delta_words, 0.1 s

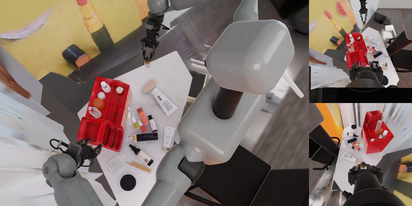R -37 1202 583, -16 86 -48, -95 0 32, 29. L -255 1106 137, 20 87 44, 91 1 -42, 50. Camera 1422, 0 96 27, 100 0 0

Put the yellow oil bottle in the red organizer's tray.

R left 11 up 16 near 19 ccw 1 close 29 L right 14 down 12 near 23 ccw 4 tipright 1 close 1
